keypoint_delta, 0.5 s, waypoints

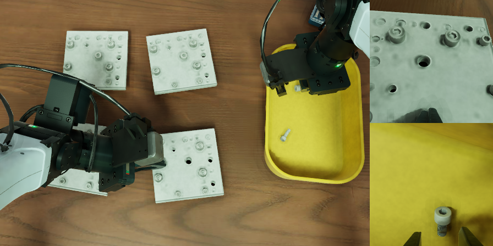R 227 665 291, 0 100 -2, -18 2 98, 23. L -34 664 138, 80 60 -2, 6 -11 -99, 0. Camera 712, 2 95 30, 100 -2 0

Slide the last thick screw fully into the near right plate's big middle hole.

R499524506499499495494499503 L498508499493509502492509502
